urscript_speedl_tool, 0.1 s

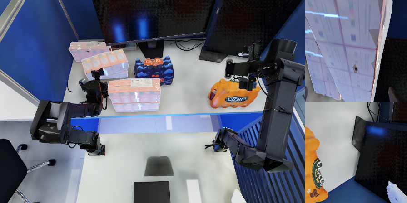R 369 519 443, -2 72 70, -3 -70 72, 88. L -256 713 534, -3 29 96, -5 -95 29, 86. Camera 828, 1 88 47, 100 -1 0

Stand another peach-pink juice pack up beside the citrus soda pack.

speedl(in_tool([0.000, 0.000, 0.000, 0.00, 0.00, 0.00]), a=5) # right
rq_move(0) # right
speedl(in_tool([0.005, -0.072, 0.005, 0.06, 0.04, -0.03]), a=5) # left
rq_move(1) # left
